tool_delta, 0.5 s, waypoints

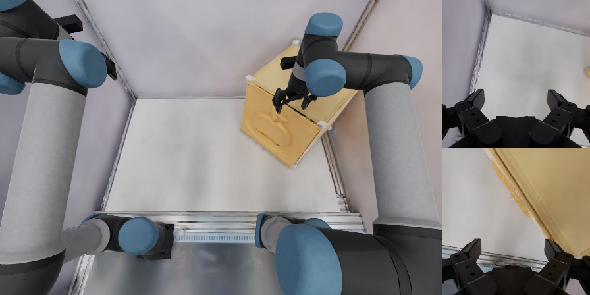R 236 554 471, 1 100 -1, 99 -1 17, 85. L -385 433 494, 4 95 32, 98 -9 16, 85. Camera 960, -2 87 50, 100 2 0

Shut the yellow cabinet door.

done
